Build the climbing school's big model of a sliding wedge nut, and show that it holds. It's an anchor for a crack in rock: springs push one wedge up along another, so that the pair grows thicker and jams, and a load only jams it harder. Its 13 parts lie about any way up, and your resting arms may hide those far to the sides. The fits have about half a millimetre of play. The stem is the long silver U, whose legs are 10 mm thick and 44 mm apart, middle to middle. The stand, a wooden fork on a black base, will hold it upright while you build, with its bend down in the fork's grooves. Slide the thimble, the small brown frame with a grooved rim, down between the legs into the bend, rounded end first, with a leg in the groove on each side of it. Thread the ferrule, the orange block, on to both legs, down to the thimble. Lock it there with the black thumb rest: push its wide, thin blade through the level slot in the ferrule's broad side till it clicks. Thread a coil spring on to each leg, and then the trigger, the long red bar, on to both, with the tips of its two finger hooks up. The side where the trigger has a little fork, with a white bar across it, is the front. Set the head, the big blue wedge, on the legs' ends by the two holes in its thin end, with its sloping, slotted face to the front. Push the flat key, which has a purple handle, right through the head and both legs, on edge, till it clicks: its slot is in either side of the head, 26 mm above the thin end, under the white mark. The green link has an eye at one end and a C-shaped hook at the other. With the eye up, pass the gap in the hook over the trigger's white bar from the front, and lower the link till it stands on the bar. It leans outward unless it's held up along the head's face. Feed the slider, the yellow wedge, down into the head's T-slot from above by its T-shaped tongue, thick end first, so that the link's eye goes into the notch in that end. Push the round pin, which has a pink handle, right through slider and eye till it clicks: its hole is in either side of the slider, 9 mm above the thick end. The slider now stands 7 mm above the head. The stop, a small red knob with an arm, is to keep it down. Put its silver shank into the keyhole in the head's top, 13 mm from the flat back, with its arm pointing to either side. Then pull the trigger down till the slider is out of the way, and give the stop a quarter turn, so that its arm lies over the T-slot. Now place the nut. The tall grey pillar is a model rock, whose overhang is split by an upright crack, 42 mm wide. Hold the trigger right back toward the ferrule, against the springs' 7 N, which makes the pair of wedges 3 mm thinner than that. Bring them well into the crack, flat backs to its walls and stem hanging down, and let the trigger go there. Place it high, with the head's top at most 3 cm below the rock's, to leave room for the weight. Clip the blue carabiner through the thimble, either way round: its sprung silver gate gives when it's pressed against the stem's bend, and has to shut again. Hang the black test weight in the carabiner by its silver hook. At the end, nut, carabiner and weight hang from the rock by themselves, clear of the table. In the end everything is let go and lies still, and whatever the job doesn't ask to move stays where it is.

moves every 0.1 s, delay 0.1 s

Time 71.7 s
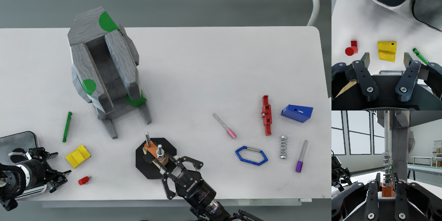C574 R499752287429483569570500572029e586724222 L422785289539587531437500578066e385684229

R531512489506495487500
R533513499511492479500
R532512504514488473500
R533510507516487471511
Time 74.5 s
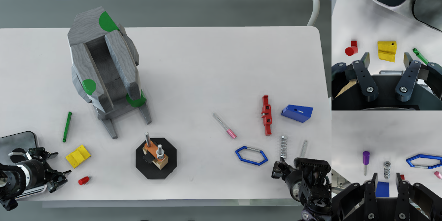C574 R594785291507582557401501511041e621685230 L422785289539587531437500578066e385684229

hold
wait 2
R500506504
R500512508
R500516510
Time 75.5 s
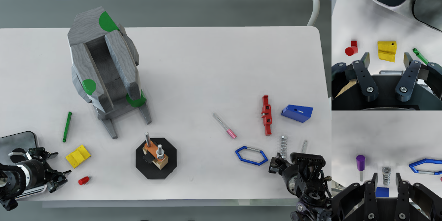C574 R595793297507582557401501511041e617691233 L422785289539587531437500578066e385684229

R500507505
R500504504500500500460
R499502502500499500460
R500500501501500500472
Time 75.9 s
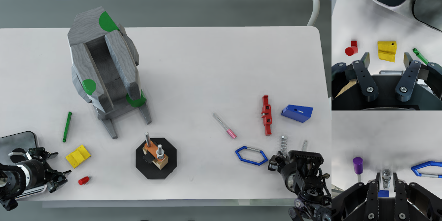C574 R595795298507582557401500511019e616693234 L422785289539587531437500578066e385684229

R500500501500500500482
R500501500500500500482
R501500500500500500482
hold
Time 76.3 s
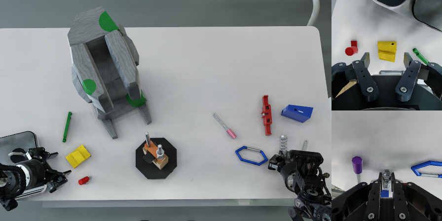C574 R595795298506582558401500511019e616692234 L422785289539587531437500578066e385684229

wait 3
R500487500
R500474500
R490465508501503506490
R480464512501505512490
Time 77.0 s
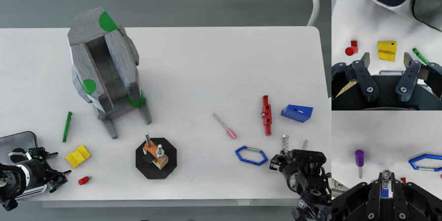C574 R593788298505582557401497512019e618688233 L422785289539587531437500578066e385684229

R466461516501510520490
R459461516499514526490
R455459515499515528490
R459459514498517528490
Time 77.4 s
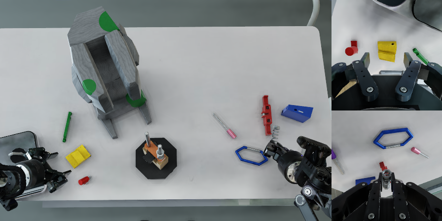C574 R578773304487581556412465531019e621683232 L422785289539587531437500578066e385684229

R461459512497518528490
R464459512497518526490
R465460510495519526490e500493504
R465461509494520526490e499495506
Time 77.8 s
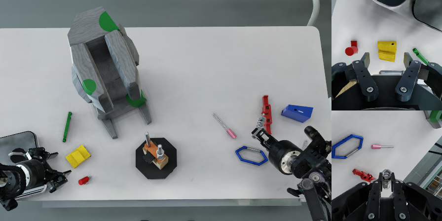C574 R562757307471577557445438555019e621681232 L422785289539587531437500578066e385684229

R465458511494519525490
R464457510493518526490
R462457507492518526490
R460458505491518526490
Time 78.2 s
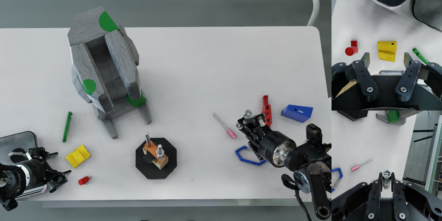C574 R548740311460570560488432572019e620682235 L422785289539587531437500578066e385684229

R456457503489517526490e489511517
R454456502488516526490e489498526
R452453500489514524490
R452455498489513522490
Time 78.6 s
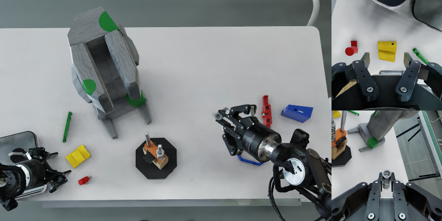C574 R530724311449563558530449581019e616682243 L422785289539587531437500578066e385684229

R451453496487514521490e480460540
R445451492485515522490e472472541
R443454486485514520490e465483542
R442458481485512518490e460475541
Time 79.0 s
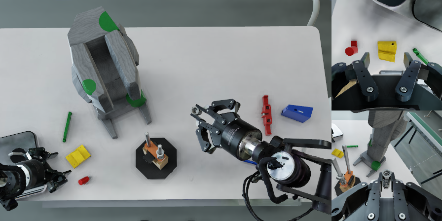C574 R514709310443558558555474579019e608669255 L422785289539587531437500578066e385684229

R445465477487510514490e456430534
R452470478490508510490e450396519
R464474484495508505490e449403505
R468476487498508504490e448423496
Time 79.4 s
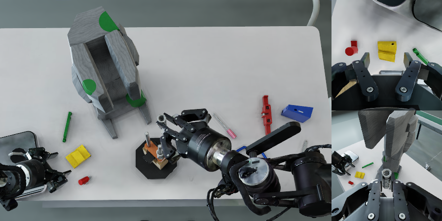C574 R495700301440559555568500574019e594649265 L422785289539587531437500578066e385684229

R478490491502503501490
R488506494501500500490
R496509497
R499504498e495495499
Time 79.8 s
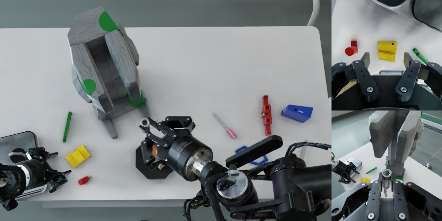C574 R489698299441557557570500572019e583635265 L422785289539587531437500578066e385684229

Re497495498
hold
hold
hold
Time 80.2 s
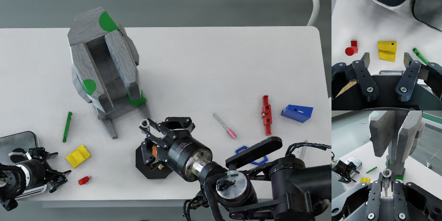C574 R489699299441557557570500572019e581634265 L422785289539587531437500578066e385684229

R499502499
R499504499501500498490
R500506499e489488496
R500507500e489486495
R500504500
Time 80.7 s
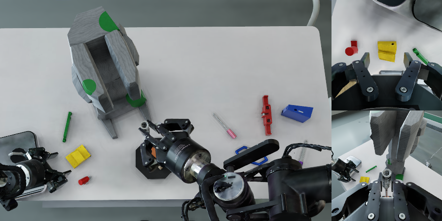C574 R489701298442558557570499572019e579632265 L422785289539587531437500578066e385684229

R500505500
R500506500
R501506500e492491496
R501506500e490489495
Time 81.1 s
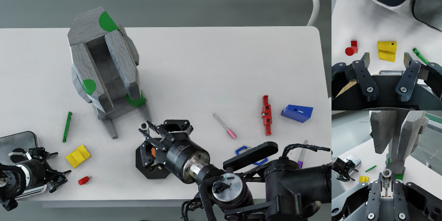C574 R489703298442558557570499572019e577631264 L422785289539587531437500578066e385684229

R500505501
R500505500
R500506500
R500507501e492497499
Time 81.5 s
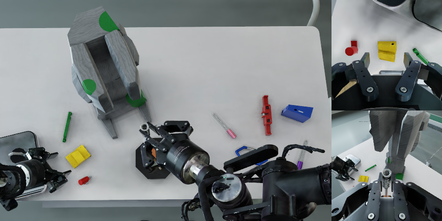C574 R489705298442558557570498572019e574629263 L422785289539587531437500578066e385684229

R500506500e492494498
R500502500
hold
hold
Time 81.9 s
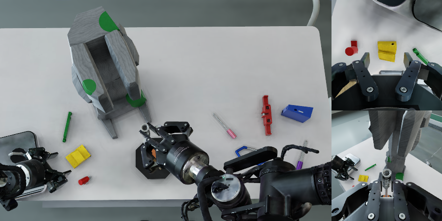C574 R489706298442558557570498572019e572629264 L422785289539587531437500578066e385684229

hold
R500513500
R500526500
R501535499
R500536500
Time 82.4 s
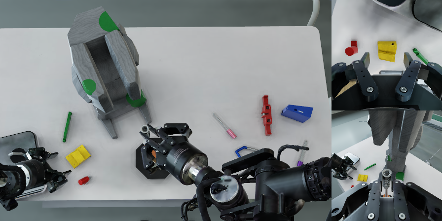C574 R489714298442557558570498572019e568633267 L422785289539587531437500578066e385684229

R500537500e478519511
R500537499e477519509
R500536498499499500490
R500536499
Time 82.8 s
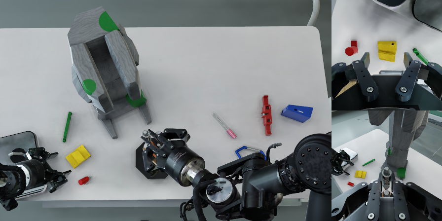C574 R488729299441557557569499572019e560642272 L422785289539587531437500578066e385684229

R501532499
R500528499e485520505
R500522499e487514503
R500517499
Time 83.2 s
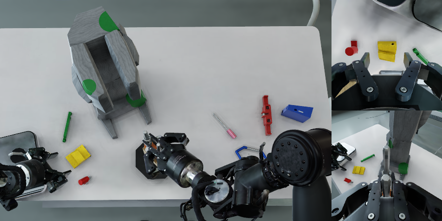C574 R489739298442558557569499572019e556649274 L422785289539587531437500578066e385684229

R500509499500499500514
R500505499500500500512
R500502500500500500510
hold
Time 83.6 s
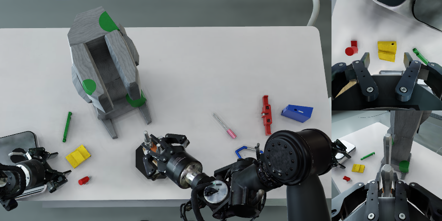C574 R488741298441558557569499572029e555651274 L422785289539587531437500578066e385684229

hold
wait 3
R503488497
R506476494
R508462492
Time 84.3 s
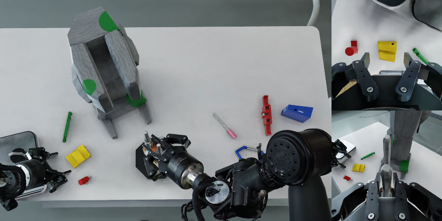C574 R490737297441558556569499572029e557647273 L422785289539587531437500578066e385684229

R510455492
R512448490
R513443489501499500500
R512471489505485498500e525466477
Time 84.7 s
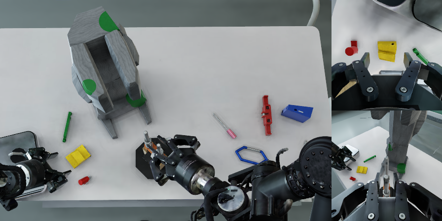C574 R495719292442559556569499573029e565634267 L422785289539587531437500578066e385684229

R511500491509472496500e516486489
R524526493511472489500
R528532494513474487500
R534539493513476484500
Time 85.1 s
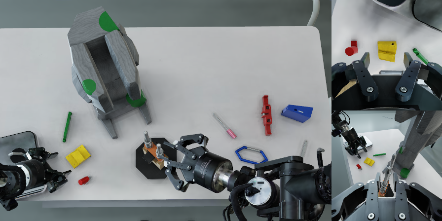C574 R501724288429559538532480592029e570629264 L422785289539587531437500578066e385684229

R538543494514477483500
R541545498515478481506e499518512
R544546499515478480506e504521512
R546544504515480480500
